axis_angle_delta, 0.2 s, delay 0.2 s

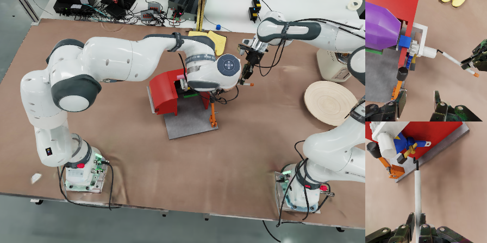R 457 -239 148, -54 25 -80, 83 -2 -56, 9. L 310 -121 265, 37 -12 -92, 47 -83 29, 44. Camera -283 28 1110, 44 3 -90, 9 -100 1

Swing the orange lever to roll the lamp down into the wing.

right position: 0.7 4.4 -6.9; rotation: 0.32 -0.31 0.90 11.7; gripper: 0.0
left position: -1.1 1.6 -3.0; rotation: 0.70 -0.64 -0.31 18.4
